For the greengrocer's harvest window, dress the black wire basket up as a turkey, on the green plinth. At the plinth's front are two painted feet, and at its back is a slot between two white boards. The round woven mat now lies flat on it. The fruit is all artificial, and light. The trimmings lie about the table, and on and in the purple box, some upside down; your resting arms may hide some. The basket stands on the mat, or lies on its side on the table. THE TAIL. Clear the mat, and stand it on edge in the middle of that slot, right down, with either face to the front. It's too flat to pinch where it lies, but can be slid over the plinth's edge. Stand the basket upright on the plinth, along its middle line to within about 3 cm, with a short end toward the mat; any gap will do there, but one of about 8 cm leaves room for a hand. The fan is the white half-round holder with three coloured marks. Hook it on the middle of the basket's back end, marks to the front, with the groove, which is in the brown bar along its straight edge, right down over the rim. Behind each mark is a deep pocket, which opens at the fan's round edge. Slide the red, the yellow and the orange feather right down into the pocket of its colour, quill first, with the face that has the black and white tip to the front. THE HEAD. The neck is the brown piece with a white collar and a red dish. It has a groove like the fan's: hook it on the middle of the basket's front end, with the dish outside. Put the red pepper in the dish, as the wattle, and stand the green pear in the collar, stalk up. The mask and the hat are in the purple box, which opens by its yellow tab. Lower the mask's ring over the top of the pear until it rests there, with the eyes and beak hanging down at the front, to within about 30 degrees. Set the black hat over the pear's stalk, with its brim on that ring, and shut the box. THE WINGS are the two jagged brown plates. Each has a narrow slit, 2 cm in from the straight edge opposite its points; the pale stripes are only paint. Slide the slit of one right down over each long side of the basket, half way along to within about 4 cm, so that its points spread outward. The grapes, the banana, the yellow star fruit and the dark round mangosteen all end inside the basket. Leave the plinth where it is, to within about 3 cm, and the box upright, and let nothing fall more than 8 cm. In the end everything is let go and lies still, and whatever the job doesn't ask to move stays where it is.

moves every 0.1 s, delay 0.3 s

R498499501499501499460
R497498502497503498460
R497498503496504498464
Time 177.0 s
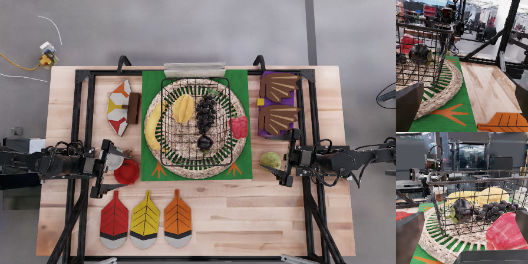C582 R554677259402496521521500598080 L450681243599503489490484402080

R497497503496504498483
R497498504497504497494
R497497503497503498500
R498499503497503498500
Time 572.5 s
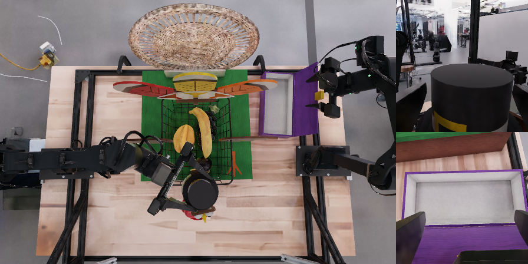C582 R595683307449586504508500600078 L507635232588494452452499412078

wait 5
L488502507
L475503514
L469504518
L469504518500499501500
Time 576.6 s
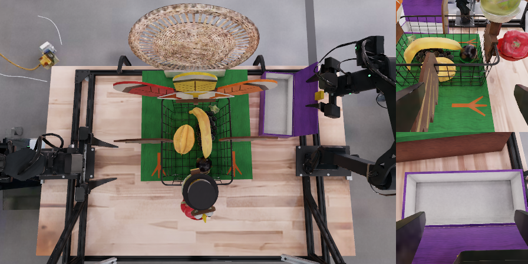C582 R595683307450586504509500600068 L449654250588547501501501400078

R508502499
R508502499
R507501500
R506502500
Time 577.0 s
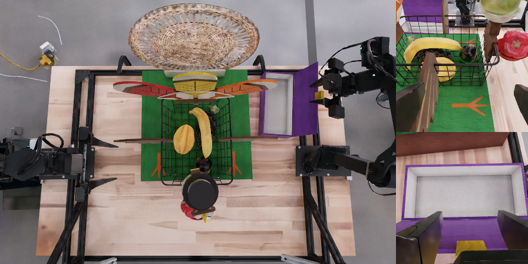C582 R599684307450586504509500600047 L449654250588547501501501400078

R505502500
R505502500
R505501499
R504501499
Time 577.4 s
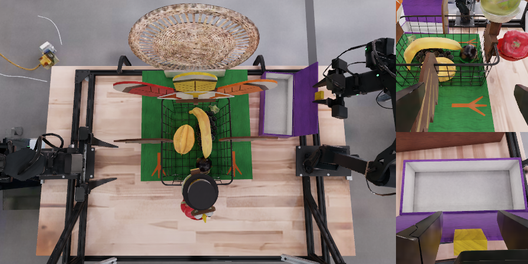C582 R601684307450586505508500600046 L449654250588547501501501400078

R504501499
R504502500
R505502500499500499500
R505502500
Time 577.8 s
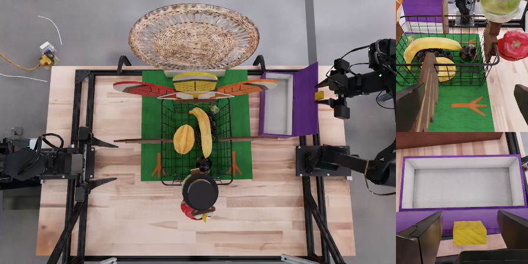C582 R603684307450586505508499600046 L449654250588547501501501400078

R504501499
R504501499
R504501499
R502501500
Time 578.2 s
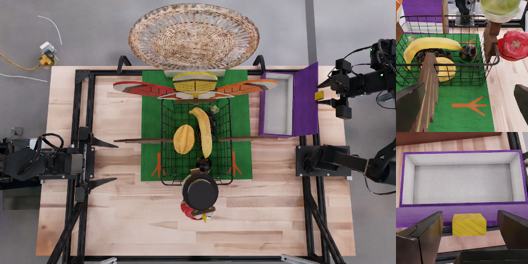C582 R605685307450587504508500600046 L449654250588547501501501400078

hold
hold
hold
hold
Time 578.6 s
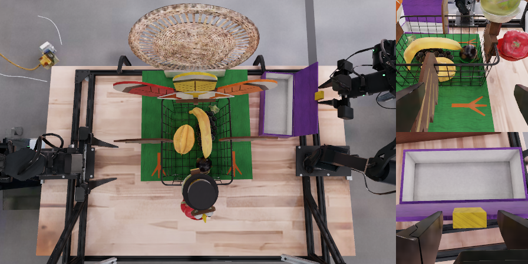C582 R606685307450587504508500600046 L449654250588547501501501400078

R500500500500500500495
R500500500500500500495
R500500500500500500494
R500500500500500500494
R500500500500500500494
R500500499500500500494
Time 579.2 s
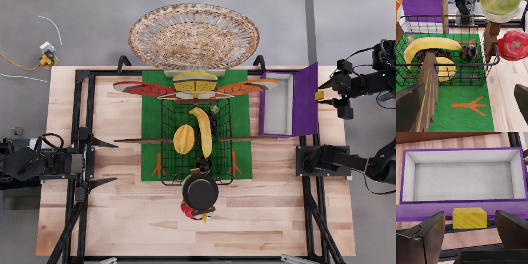C582 R606685307450587504508500600042 L449654250588547501501501400078

R500500500500499500494
R500500500500500500494
R500500500500500500494
R500500500500500500494
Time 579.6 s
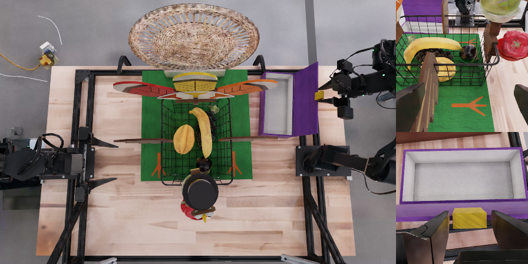C582 R606685307450587504508500600034 L449654250588547501501501400078

R500500500500500500494
R500500500500500500494
R500500500500500500494
R500500500500500500495
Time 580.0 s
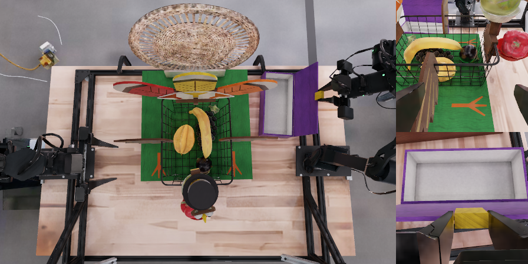C582 R606685306450587503508501600026 L449654250588547501501501400078

R500500500500500500495
R500499500501500500507
hold
hold
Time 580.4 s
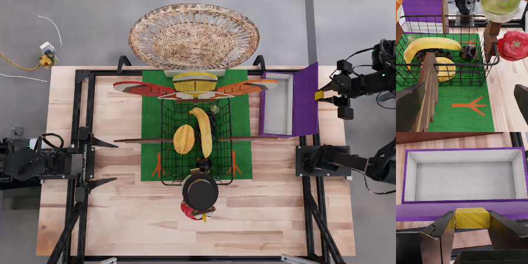C582 R606685306450587503508501600026 L449654250588547501501501400078

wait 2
R494499501
R488498501500500499500
R485497501499500498500
R486498502
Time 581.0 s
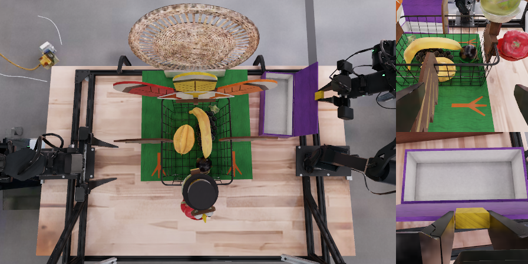C582 R606685306450587504508500600026 L449654250588547501501501400078

R486498502500500498500
R490498501
R490500501500500498500
R488501501
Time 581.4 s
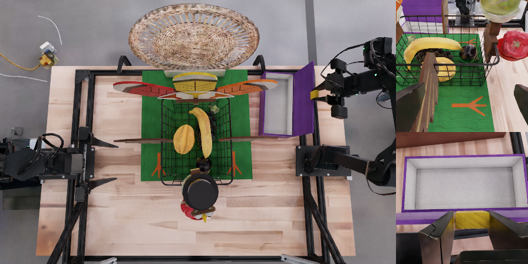C582 R600684307453588503507501600026 L449654250588547501501501400078

R485501501500500498500
R486501501499500497500
R485501501
R489501501
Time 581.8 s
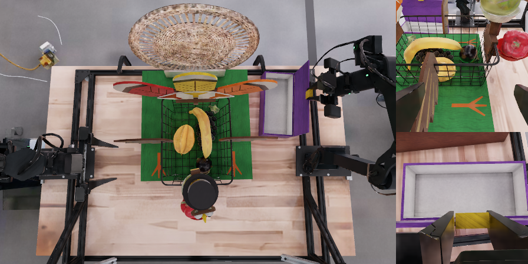C582 R596684307455589503507500600026 L449654250588547501501501400078

R488502500500500498500
R488504501
R485505501499500498500
R486505501499500498500
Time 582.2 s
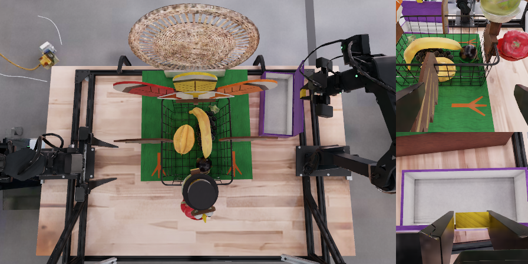C582 R591685307458591503508500600026 L449654250588547501501501400078

R486506501
R489504501500500498500
R490506501
R489507501499500497500
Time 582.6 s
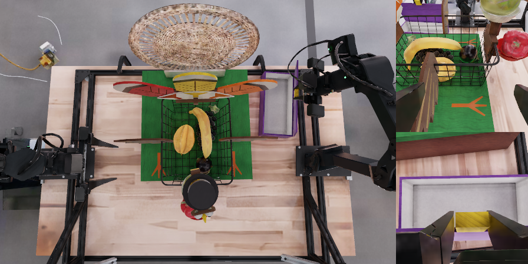C582 R584686308461592503508500600026 L449654250588547501501501400078

R487509501
R487508502500500498500
R487509501499500498500
R491507501
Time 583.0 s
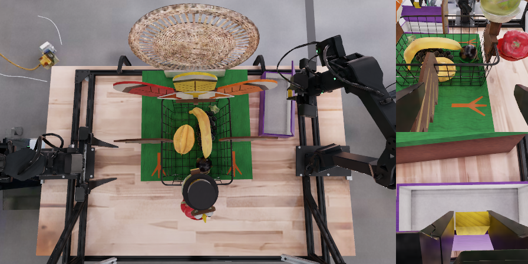C582 R581688308464593503508500600026 L449654250588547501501501400078

R492508501500500498500
R491510500500500497500
R490512501499500497500
R490512501499501497500
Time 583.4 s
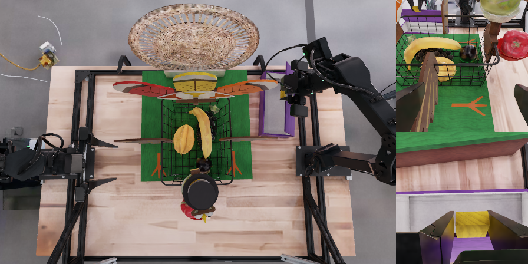C582 R576691308466594502507500600026 L449654250588547501501501400078

R490512500
R492509500
R494510501499500498500
R494512500499500497500
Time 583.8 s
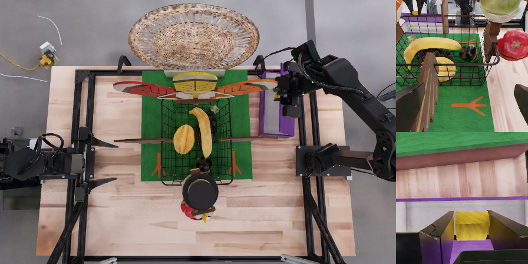C582 R572695309469595502508500600026 L449654250588547501501501400078

R493515500499500497500
R493515501500500497500
R493514500499500497500
R495511500
